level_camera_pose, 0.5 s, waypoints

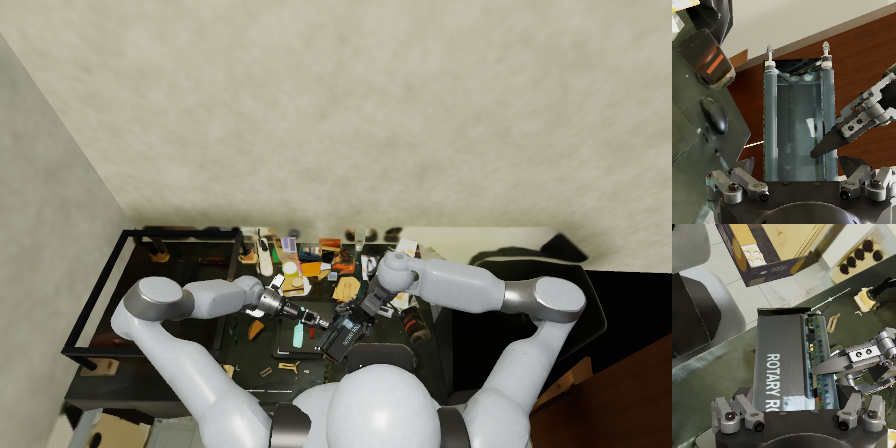R 26 1018 424, -46 87 -16, -79 -31 53, 79. L 1 1032 436, 92 25 -31, 14 -93 -34, 89. Camera 1276, 0 77 64, 100 0 0
R506755356454587484421469553079 L500758359592525469514407466089

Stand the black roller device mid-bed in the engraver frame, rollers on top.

R506755356454588484421469553054 L505759357592525469514407466090
